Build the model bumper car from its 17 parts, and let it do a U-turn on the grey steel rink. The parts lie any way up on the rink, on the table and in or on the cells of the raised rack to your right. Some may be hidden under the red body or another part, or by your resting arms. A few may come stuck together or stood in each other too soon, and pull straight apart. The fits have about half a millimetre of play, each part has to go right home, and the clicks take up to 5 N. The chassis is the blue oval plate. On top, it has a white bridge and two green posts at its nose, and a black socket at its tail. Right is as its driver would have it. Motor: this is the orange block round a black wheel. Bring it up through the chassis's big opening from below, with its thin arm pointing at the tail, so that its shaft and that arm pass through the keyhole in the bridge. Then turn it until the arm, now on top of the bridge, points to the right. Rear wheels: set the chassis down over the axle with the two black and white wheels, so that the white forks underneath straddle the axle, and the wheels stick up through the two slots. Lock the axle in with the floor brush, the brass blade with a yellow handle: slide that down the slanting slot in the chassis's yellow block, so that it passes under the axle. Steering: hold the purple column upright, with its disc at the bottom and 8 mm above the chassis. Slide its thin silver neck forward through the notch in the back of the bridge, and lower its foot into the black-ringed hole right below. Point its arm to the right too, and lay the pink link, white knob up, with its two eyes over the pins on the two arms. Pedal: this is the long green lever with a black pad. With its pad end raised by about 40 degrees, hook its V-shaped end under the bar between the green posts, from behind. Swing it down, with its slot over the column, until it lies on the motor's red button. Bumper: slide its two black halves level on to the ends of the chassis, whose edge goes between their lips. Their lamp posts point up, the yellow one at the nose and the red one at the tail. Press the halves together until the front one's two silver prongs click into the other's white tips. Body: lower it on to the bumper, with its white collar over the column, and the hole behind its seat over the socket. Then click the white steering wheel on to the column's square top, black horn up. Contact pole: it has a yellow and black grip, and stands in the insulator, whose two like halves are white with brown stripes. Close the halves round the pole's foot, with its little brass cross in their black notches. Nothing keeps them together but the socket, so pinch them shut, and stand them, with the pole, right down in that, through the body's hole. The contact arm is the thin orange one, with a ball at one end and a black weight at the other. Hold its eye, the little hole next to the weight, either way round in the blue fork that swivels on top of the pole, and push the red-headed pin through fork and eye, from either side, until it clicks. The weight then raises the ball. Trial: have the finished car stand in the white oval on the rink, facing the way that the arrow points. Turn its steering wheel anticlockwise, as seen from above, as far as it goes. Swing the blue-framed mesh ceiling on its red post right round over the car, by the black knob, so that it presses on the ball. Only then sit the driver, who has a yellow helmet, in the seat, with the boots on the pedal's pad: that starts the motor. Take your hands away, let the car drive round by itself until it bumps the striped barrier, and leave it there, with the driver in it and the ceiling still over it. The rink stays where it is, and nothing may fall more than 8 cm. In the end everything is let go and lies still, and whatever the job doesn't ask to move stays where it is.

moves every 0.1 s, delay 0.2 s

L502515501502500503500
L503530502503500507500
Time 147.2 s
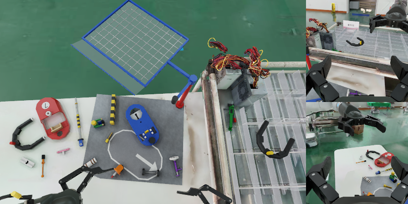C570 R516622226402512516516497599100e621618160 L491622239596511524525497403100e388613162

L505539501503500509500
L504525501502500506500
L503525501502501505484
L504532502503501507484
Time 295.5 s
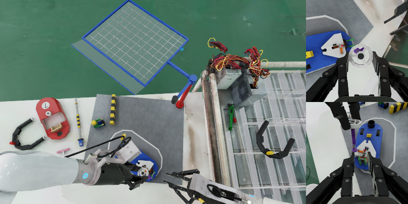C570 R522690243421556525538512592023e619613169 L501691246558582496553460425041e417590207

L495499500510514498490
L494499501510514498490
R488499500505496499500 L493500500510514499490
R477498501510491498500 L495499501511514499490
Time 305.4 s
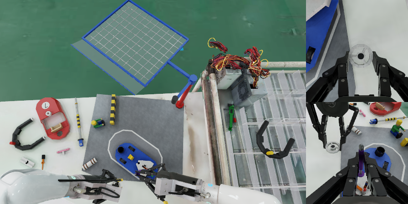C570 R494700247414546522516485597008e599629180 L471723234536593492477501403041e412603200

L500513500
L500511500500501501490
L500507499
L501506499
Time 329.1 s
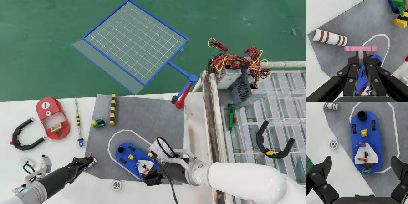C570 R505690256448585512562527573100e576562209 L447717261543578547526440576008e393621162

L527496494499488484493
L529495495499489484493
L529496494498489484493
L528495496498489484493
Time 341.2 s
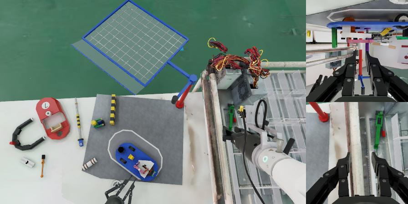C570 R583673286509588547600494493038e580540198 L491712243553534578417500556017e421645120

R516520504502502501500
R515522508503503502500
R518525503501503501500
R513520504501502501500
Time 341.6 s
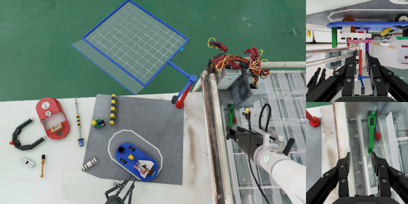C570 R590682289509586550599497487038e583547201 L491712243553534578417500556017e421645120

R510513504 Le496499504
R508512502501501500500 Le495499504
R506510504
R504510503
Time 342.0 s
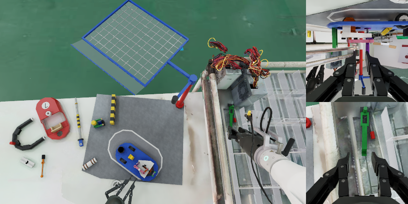C570 R593688290509585551599498484038e585553204 L491712243553534578417500556017e420645120

R505508502e514511499
R505508502e518512497
R507508502500500499500
R505508501
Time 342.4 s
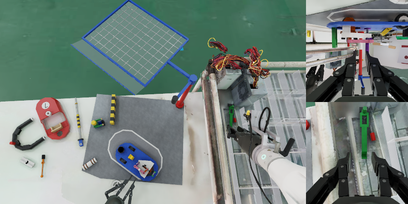C570 R594691292509585552599498485038e587557204 L491712243553534578417500556017e420645120

R503507501e512510498
R501504501e512507497
R504502499
R503501499
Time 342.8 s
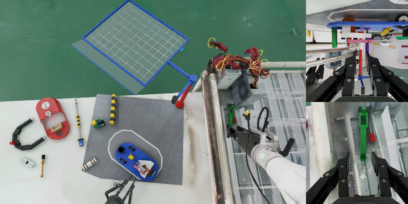C570 R595694292509585552599498485038e590560204 L491712243553534578417500556017e420645120

R502500499
R502501499
R502501499
R502500499
R502500499
R502501499
R502501500
R502500500
R502501499
R502501499
R502501499
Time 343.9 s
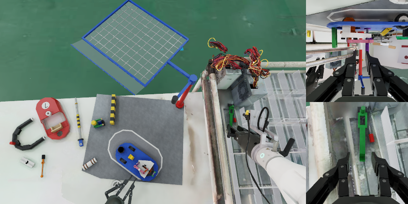C570 R595693293510585552599498485038e591561203 L491712243553534578417500556017e420645120

R505510501501502501487
R508518504502502502487
R507522505500500500491e513526500
R505518507e515527498
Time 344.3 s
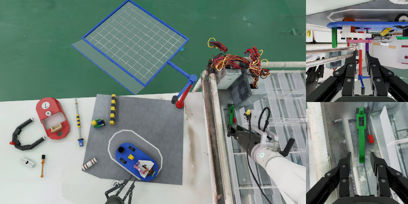C570 R596697294509584553599500483027e592564204 L491712243553534578417500556017e420645120

R505512504
R504508500
R502505501
R502505501
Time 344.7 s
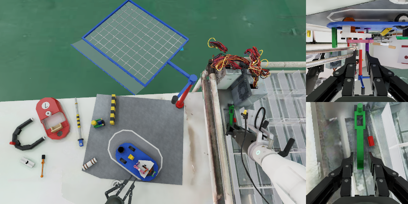C570 R597702296509584553599500483026e595571204 L491712243553534578417500556017e420645120

R502504500500500501475
R502502499500500500475
R502501499500501500486
R500501499500500500490
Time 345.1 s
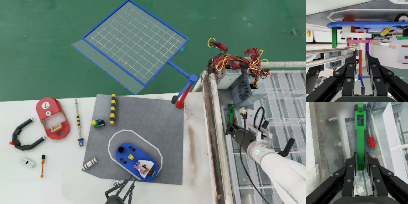C570 R598702297509584553599500483012e595572204 L491712243553534578417500556017e420645120

R501501498500500500490
R501501498500500500490
R502496498
R502491499
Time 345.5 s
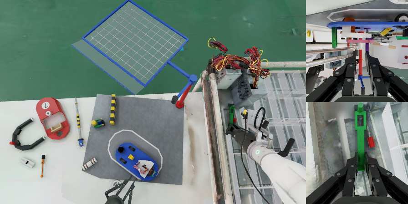C570 R597702297509584553599500483012e595571204 L491712243553534578417500556017e420645120

R502480500
R501472500
R500468502e511483490
R501469501500500500490e511485490
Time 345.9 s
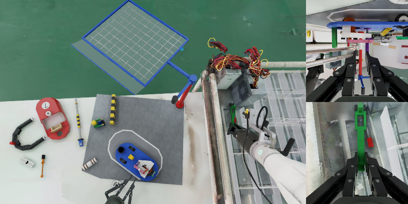C570 R597696296509584553599500484012e596568202 L491712243553534578417500556017e420645120

R502482499
R502494500
R502501498
R502501499
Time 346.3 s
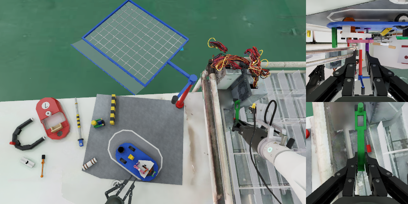C570 R597687297509584553599500485012e599563200 L491712243553534578417500556017e420645120

R502501499
R502501499
R502501498
R502501498
R502501499
R502501499
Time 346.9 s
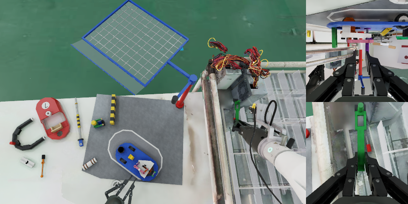C570 R597688297508584553599500485012e599563200 L491712243553534578417500556017e420645120

R502500499
hold
R502501499
R502501499
R498487497497496499490 L500498502504503504500
R493472494495491498490 L500497503507505509500
R492467497496493500490 L500497503507504509500
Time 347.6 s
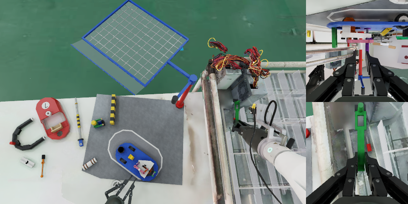C570 R596687295508585551599497489012e599562199 L491712243553534577418497558017e420645121

R486475491495492500490 L501496502507504510500
R479480485495490499490 L502495503508505510500
R478481487496491500490 L502496503507505509500
R476486487496492499490 L502496503507504509500
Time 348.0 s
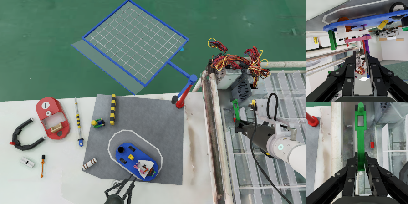C570 R590675293502588547600495504012e601558197 L491711244554533578424478562017e420645121

R472488484496492499490 L502496502507504509500
R467488483496489499490 L502496502507504509500
R468491483496490500490 L502496502508505510500
R468494482497491500490 L503494503508505510500
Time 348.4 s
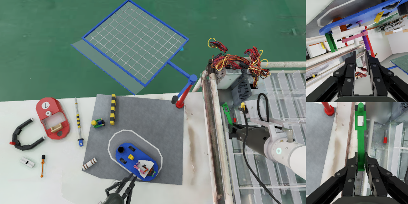C570 R579670287498591542598494518012e599553196 L491710246554533578432462563017e421645121

R471496482497492500490 L502495503507504509500
R471497483497492500490 L502495504508504509500
R469499482497492500490 L501496504508504510500
R468500482497491499490 L502496502507504509500e497499503
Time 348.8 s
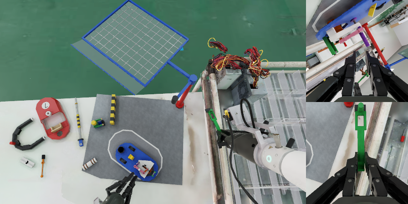C570 R567668280493593537595495530012e597550196 L492708247555531578443446562017e421645121

R469501483498491500490 L502495503508504509505e496499504
R468503482498491500490e496504504 L501496503507504509505
R469504483497492500490e495505505 L501497503506504509500
R470507483497491500490 L501496502507505510500
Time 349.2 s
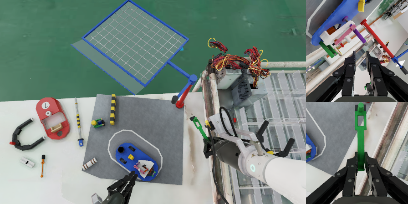C570 R554668273489594533591496542012e593549198 L493706248555530578455432558020e421646122

R470509482497491500490 L501496502508505510500
R469510481498491500490 L501496503508504509500
R469512482498490501490 L502496503508504509500
R470515483498489501490 L503496503508504510500
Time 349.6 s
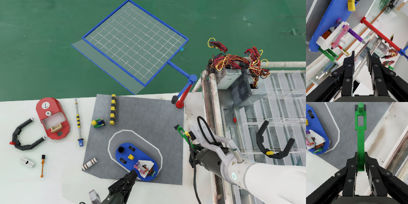C570 R541671266485595528585498553012e590551200 L493705249556529577469420552021e421646123

R472515484497491501490 L501496503508504510500
R472518485497489501490e494520510 L502495503508504509500
R474522486498488501490e496526511 L502495503508504510500
R480524486498490501490 L502496503507504509500
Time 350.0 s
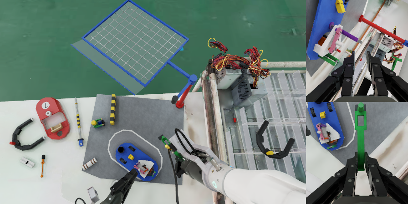C570 R529677261480595523575501566012e587555203 L493703250557528577484411544021e422646123

R485527489498489501490 L502495503508504509505
R488532494498488502490 L502495503509504510505
R491532494497490502490 L502497502507504509500e498500502
R494517496498496501490 L502497503508504511500e497499503
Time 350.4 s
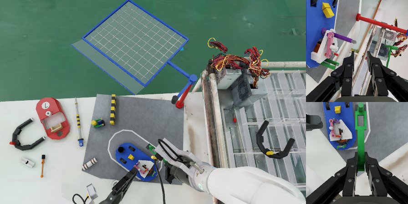C570 R523688257475595516562503578012e586565207 L494701251557527577500406533025e423647123

R497504497 L501495504511505513500
Re503505500 L502493504511506514500
Re504506500 L502494504511506514500
R502502499 L502493505512506514500
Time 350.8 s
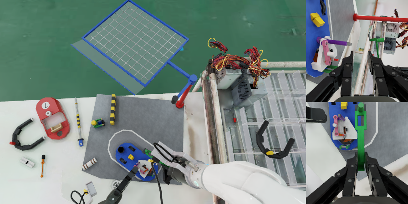C570 R521692256473595514559505580012e585570208 L494700252558526577519404519025e423647124

R502502499 L502495504512505514500
L503495504512505514505
L503494504511505514505e500500503
L502494504512505514505e497500504
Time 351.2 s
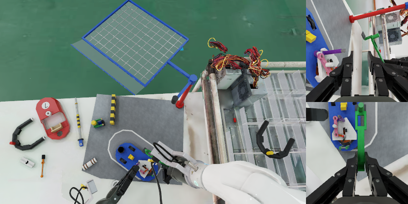C570 R521693256473595514559505580012e586572208 L495698254559525577540408499027e424648125

L502494504512505514500
L501496503511505513500
L502494503512505514500
L502494504512505514500
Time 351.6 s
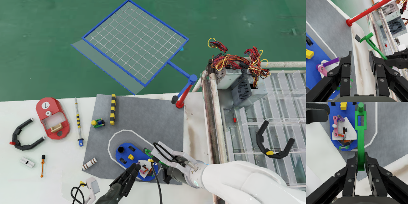C570 R521693255474595514559505580012e586572208 L495696255560523577558421479031e424648126

L503494504511505514500
Re503505499 L503493505512505514500
Re503506499 L502493505513505514500
L503494504512505513500e497500504
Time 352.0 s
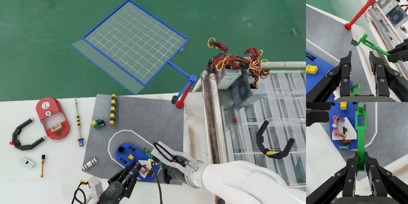C570 R521693255473595514559505580012e586572208 L496693257560522576570440462031e425648127

L503495503511505514500e495499504
L501496504511504514500
L501495505513504515500
L504496505508503508500
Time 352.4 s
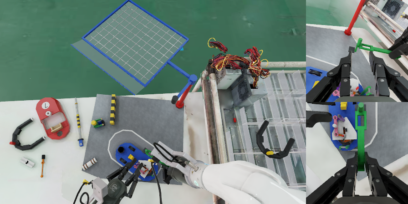C570 R521693255474595514559505580012e586573208 L496691258561521576577464448031e425649129

L505500505503501503500e496500508
L505501506e494499508
L504502506500501501500
L503502506
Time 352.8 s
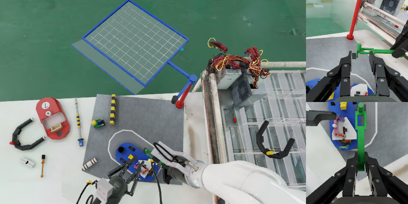C570 R521693255474595514559505580012e586573208 L498690260562520576578475443031e426649130

L501501503
L501502500
hold
hold
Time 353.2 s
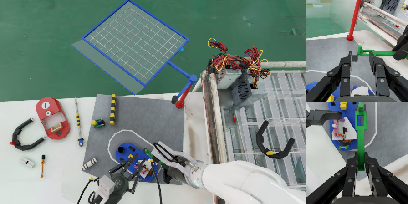C570 R521693255474595514559505580012e586573208 L499690262562520576578476442031e425649133

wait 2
L505502505501500502494
L508502510502499503494
L509500510502499502495
L507501508
L506502507
L505502507
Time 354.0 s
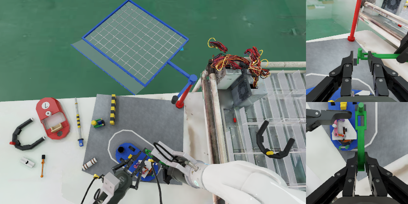C570 R521693255474595514559505580012e586573208 L502691266561521577579479443025e428650135

L505501506e497500509
L504500504e495498507
L502501503
L500502503
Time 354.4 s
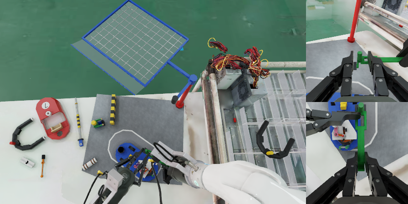C570 R521693255474595514559505580012e586573208 L504691268561520577579479443025e428651138

L502500503
L504499503
L503500502500500499475
L501500501500500500475
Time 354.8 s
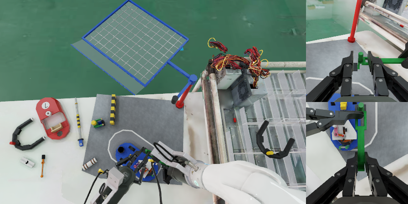C570 R521693255474595514559505580012e586573208 L505692269561521577579479443025e428651139

L500499501501500500485e496499502
L499499501501500500490
L500499500499500499493
L500499500500500500493
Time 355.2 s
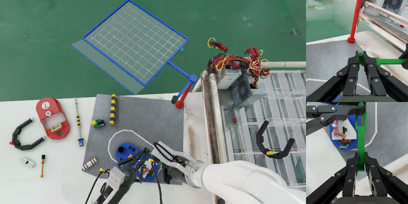C570 R521693256474595514559505580012e586573208 L505692269561520577579480443008e428651140

L500499500500500500493
hold
hold
hold
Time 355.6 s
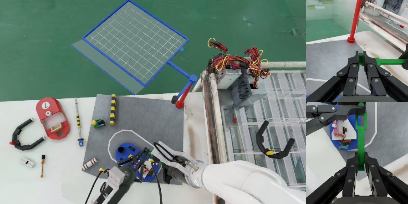C570 R521693256474595514559505580012e586573208 L505692269561521577579479443008e427650140

hold
R500500500500500501516
R500500500500500501516
R500500500500500500513
hold
